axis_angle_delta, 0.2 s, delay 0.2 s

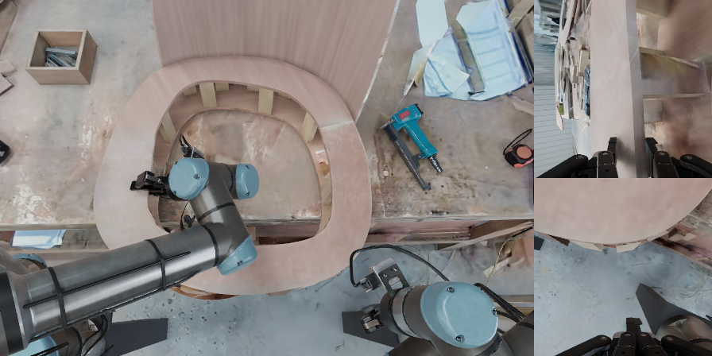R 64 -262 241, -1 0 -100, 40 -91 0, 0. L 367 271 164, 13 87 -48, -9 -47 -88, 32. Camera 80 -16 999, 34 -3 -94, -3 -100 2

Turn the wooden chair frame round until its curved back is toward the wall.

right position: 0.0 0.0 0.0
left position: -3.2 -1.9 0.3; rotation: 0.05 -0.01 1.00 3.8; gripper: 0.0
